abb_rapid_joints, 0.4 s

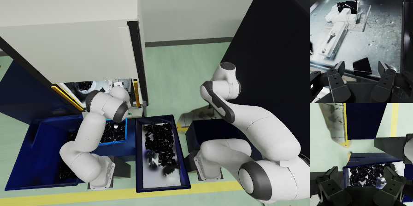R joints -1 -40 1 -155 0 113 46, 324 -387 295, -4 0 -100, -100 2 4, 85. L joints -42 47 18 -119 -56 204 -31, 651 286 42, 66 23 -71, 24 -97 -9, 64. Camera -121 -18 1128, 49 -1 -87, -7 -100 -2
T_ROB_R: MoveAbsJ [-1.0,-39.8,0.8,-154.6,0.1,112.6,45.8], vmax, fine, tool0;
T_ROB_R: g_MoveTo 85.0;
T_ROB_L: MoveAbsJ [-41.7,47.2,18.2,-118.8,-56.1,204.4,-30.7], vmax, fine, tool0;
T_ROB_L: g_MoveTo 63.9;

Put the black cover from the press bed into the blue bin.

T_ROB_L: MoveAbsJ [-41.4,50.5,18.8,-115.4,-56.5,203.1,-31.5], vmax, fine, tool0;
T_ROB_L: g_MoveTo 64.0;
